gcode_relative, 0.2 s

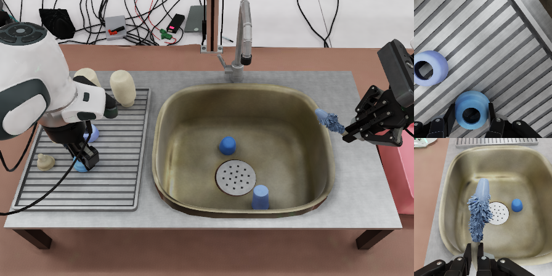R 390 -268 317, -1 57 -82, 100 1 0, 12. L 395 299 195, -2 3 -100, -63 -77 -1, 47. Camera -1 7 873, 56 1 -83, 2 -100 0

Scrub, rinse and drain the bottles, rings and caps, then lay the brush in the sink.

T1 G91 G1 X-0.3 Y-0.1 Z-0.1 A0.0 B0.0 C0.0 S0.0
T2 G91 G1 X0.1 Y0.3 Z0.2 A0.0 B0.0 C0.0 S7.9
